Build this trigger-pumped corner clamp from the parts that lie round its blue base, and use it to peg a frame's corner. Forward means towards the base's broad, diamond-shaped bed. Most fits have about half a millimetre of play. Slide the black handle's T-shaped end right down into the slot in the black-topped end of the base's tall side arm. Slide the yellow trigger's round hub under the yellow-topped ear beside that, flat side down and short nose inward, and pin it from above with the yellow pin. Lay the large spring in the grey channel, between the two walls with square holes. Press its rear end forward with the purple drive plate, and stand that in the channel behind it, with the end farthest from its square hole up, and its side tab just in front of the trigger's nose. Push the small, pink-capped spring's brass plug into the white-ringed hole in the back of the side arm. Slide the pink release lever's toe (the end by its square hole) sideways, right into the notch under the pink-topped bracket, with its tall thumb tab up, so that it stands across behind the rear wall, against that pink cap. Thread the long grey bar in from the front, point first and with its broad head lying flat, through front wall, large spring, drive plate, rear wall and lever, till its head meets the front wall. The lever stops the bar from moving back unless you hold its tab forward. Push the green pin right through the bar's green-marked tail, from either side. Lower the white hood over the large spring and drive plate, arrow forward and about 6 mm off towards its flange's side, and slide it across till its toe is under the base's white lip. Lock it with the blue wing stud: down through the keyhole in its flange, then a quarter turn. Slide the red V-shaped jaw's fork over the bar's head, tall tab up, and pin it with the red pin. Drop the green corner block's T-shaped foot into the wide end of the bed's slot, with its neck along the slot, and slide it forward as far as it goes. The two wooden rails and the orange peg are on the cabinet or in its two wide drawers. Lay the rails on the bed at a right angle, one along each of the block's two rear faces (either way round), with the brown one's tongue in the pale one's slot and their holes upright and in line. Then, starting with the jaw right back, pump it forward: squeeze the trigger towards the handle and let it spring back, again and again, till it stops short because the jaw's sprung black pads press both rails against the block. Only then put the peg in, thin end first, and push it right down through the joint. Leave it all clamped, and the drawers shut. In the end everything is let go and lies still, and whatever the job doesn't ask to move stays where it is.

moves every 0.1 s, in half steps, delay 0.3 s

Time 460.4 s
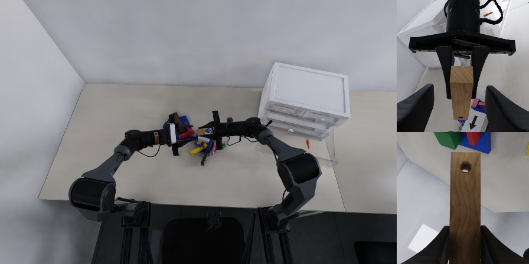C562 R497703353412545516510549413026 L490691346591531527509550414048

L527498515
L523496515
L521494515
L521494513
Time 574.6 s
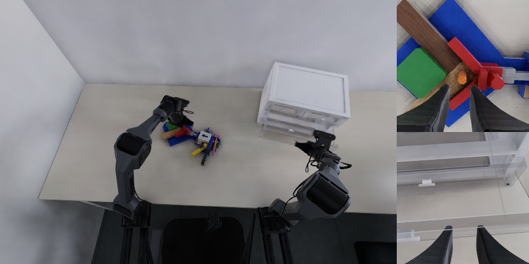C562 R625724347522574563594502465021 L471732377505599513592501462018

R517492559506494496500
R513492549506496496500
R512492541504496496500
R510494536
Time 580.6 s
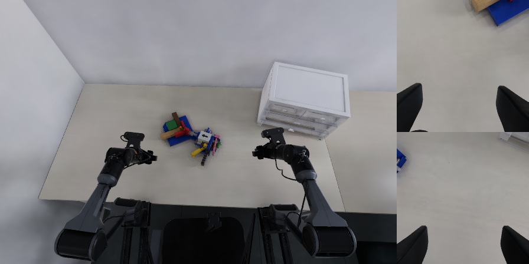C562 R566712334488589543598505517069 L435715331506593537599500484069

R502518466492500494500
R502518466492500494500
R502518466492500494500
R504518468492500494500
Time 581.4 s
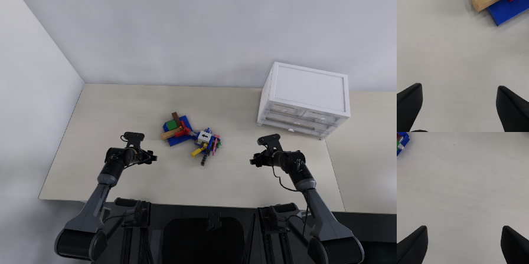C562 R564713327491591539598501521069 L435715331506593537599500484069

R509516486494502498500
R507516484494504498500
R507514488496502498500
R506508492
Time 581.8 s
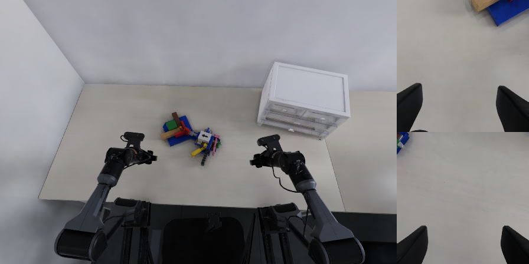C562 R564713326491592539598501521069 L435715331506593537599500484069

R504504498
hold
hold
hold
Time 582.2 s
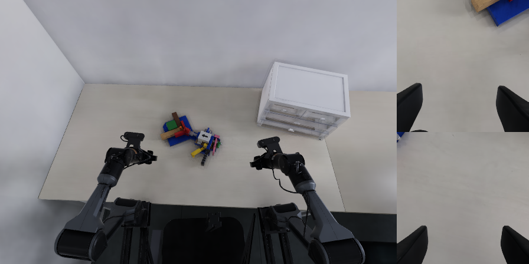C562 R565715324492593537598500520069 L435715331506593537599500484069

hold
hold
hold
hold
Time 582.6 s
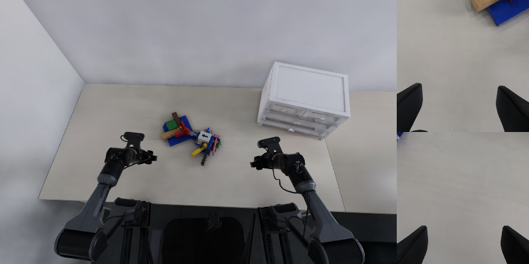C562 R565715324492593537598500520069 L435715331506593537599500484069

hold
hold
hold
hold
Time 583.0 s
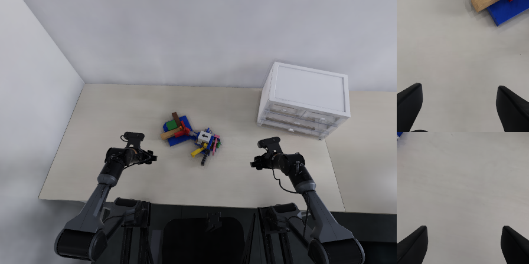C562 R565715324492593537598500520069 L435715331506593537599500484069

hold
hold
hold
hold
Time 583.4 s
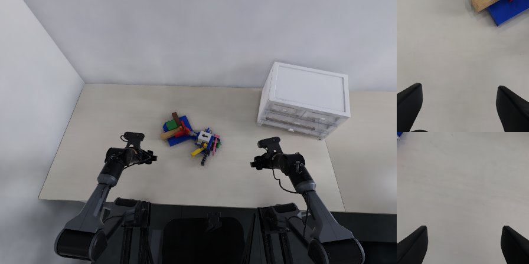C562 R565715324492593537598500520069 L435715331506593537599500484069

done
